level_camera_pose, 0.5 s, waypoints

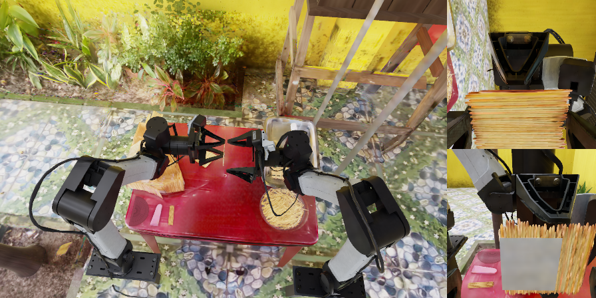R 38 694 383, -100 0 3, 3 1 100, 94. L 4 693 408, 100 0 -6, 1 -100 1, 71. Camera 919, 2 86 50, 100 -2 0
R510673346400500503503501600094 L501673352600500494501400501071

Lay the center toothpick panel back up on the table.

R506673348400500506506501600095 L501673352600501494501400501066
